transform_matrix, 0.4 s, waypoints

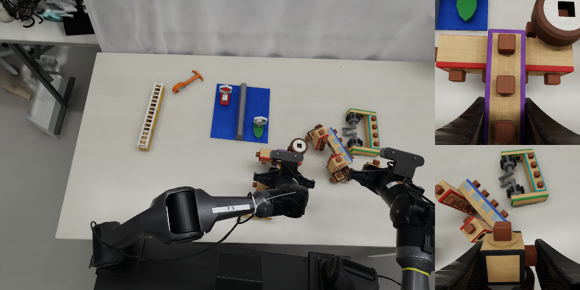R 246 -351 228, 63 -11 -77, -18 -98 0, 42. L 258 -135 106, 57 -2 -82, -3 -100 1, 31. Camera -38 35 950, 39 3 -92, 11 -99 2
right matrix: 0.755 -0.176 0.632 0.246 -0.135 -0.984 -0.114 -0.351 0.642 0.001 -0.767 0.228; gripper: 0.042
left matrix: 0.823 -0.028 0.567 0.258 -0.017 -1.000 -0.024 -0.135 0.567 0.011 -0.824 0.106; gripper: 0.031

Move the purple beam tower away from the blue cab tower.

right matrix: 0.755 -0.176 0.632 0.246 -0.135 -0.984 -0.114 -0.351 0.642 0.001 -0.767 0.229; gripper: 0.000
left matrix: 0.863 0.054 0.503 0.271 0.126 -0.986 -0.109 -0.115 0.490 0.158 -0.857 0.168; gripper: 0.000
